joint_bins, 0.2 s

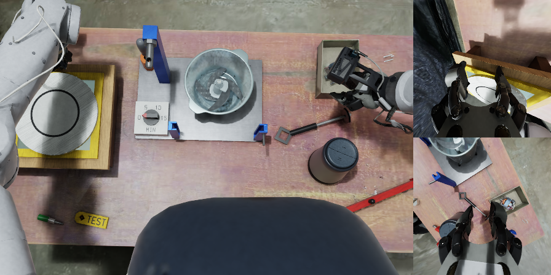R joints -17 -21 10 -93 -20 -34 40, 461 -271 208, 28 50 -82, 87 -50 0, 37. L joints 5 -63 19 -38 4 17 -69, 532 432 136, -1 41 -91, 0 -91 -41, 59. Camera 188 23 1067, 17 0 -98, 3 -100 0

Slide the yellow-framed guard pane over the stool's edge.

128 128 128 128 128 128 128 80 124 148 130 91 130 145 128 126
